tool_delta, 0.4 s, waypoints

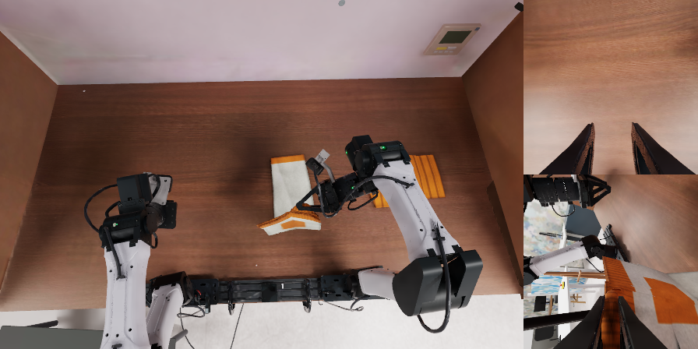R 101 648 168, -87 42 -26, 29 85 43, 12. L -263 743 182, -9 92 37, 99 11 -3, 31. Camera 901, 1 93 36, 100 -1 0

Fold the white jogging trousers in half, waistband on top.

R563585503507498490488 L500500500500500500501
